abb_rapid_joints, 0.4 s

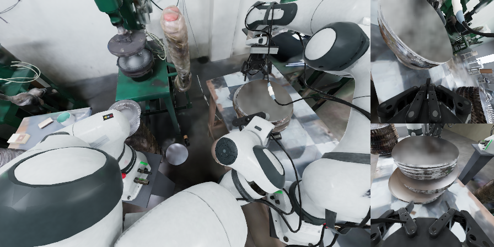R joints 1 59 21 -59 -7 75 -164, 551 -187 78, -68 -2 -73, -5 100 2, 90. L joints 39 -49 -122 -119 -145 179 25, 212 -238 111, 52 -55 -66, 3 -76 65, 1. Camera -99 -9 708, 46 19 -87, 21 -97 -10
T_ROB_R: MoveAbsJ [0.9,58.8,20.8,-59.5,-7.1,75.1,-164.0], vmax, fine, tool0;
T_ROB_R: g_MoveTo 89.6;
T_ROB_L: MoveAbsJ [38.7,-49.4,-121.5,-119.3,-145.0,178.8,25.2], vmax, fine, tool0;
T_ROB_L: g_MoveTo 0.7;

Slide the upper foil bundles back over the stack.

T_ROB_R: MoveAbsJ [-2.6,60.1,27.0,-58.6,-11.9,73.0,-163.1], vmax, fine, tool0;
T_ROB_L: MoveAbsJ [38.2,-52.2,-121.0,-118.5,-144.3,178.7,23.3], vmax, fine, tool0;
T_ROB_L: g_MoveTo 0.2;
